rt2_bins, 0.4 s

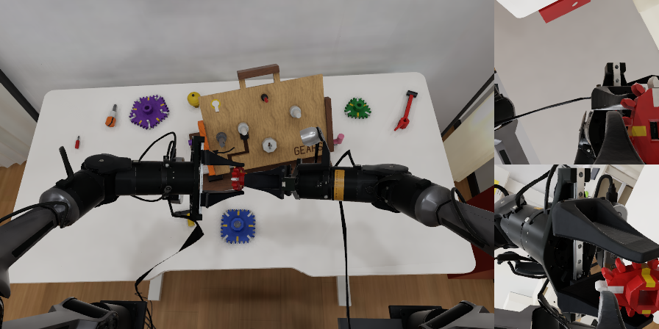R 238 13 317, 12 98 -18, 41 -22 -88, 39. L 242 48 310, 12 -93 -35, 90 -4 43, 43. Camera 14 -10 873, 41 6 -91, 2 -100 -6

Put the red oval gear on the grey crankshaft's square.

0 129 135 126 128 128 128 152 128 128 128 128 128 128 255
